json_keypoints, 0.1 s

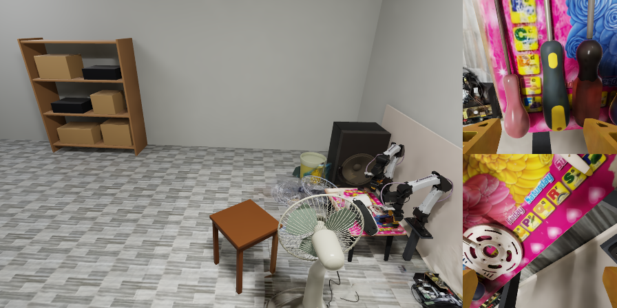R 175 -102 454, -1 0 -100, -70 -72 1, 93. L 207 239 402, 4 -4 -100, -2 -100 4, 61. Camera 1353 1783 1640, 0 -90 -43, -100 0 0
{"right": {"points": [175.9, -102.2, 574.0, 214.3, -62.0, 453.7, 135.9, -142.7, 454.3]}, "left": {"points": [202.2, 243.9, 522.2, 206.0, 198.5, 403.9, 207.9, 279.7, 400.8]}}

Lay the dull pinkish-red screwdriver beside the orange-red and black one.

{"right": {"points": [176.1, -102.1, 574.1, 215.1, -61.5, 453.8, 135.6, -143.2, 454.4]}, "left": {"points": [206.8, 215.4, 551.9, 214.9, 170.1, 432.2, 212.4, 260.1, 431.9]}}
